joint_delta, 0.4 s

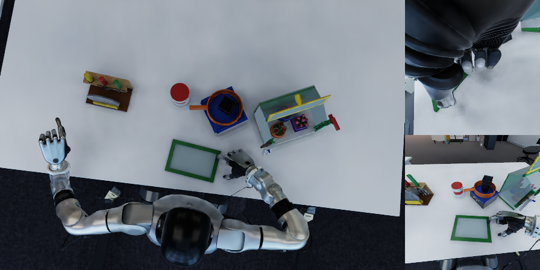R joints -18 -81 51 -27 4 -7 12, 198 -78 13, -37 48 -80, -81 -58 2, 51, tips -16 -65 136, -16 -129 133, 0 -81 80, 14 -82 76, 29 -85 72. L joints 33 70 -2 28 21 -9 78, 217 448 138, 93 27 -26, 28 -5 96, 53, tips -11 59 137, -13 126 133, -1 80 80, 14 84 74, 31 84 74. Camera 85 -33 1461, 14 3 -99, 20 -98 0

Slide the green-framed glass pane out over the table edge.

R456475482413498595538498t500500500 L500500500500500500500499t500501500i500500500r500500500
